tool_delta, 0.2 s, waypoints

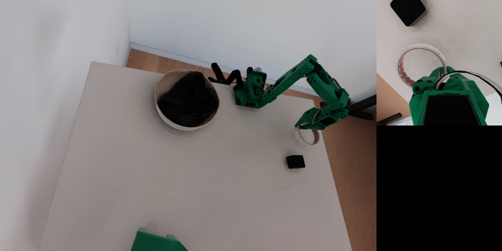R 538 492 231, 1 100 -1, -83 1 56, 6. Camera 549, 23 90 36, 97 -25 0

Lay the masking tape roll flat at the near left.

R480513505499500490494
